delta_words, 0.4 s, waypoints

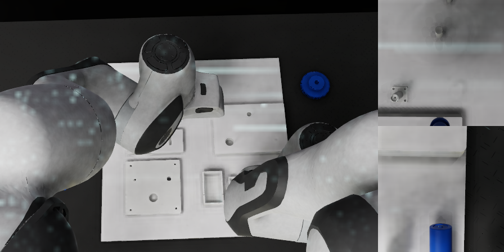R 194 982 213, -1 100 0, 100 1 6, 53. L -35 929 338, -1 100 2, 100 1 4, 11. Camera 1006, 0 95 33, 100 0 0

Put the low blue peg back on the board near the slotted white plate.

R right 13 up 24 away 33 tipaway 0 close 1 L right 14 down 40 away 11 tipnear 1 ccw 1 close 7
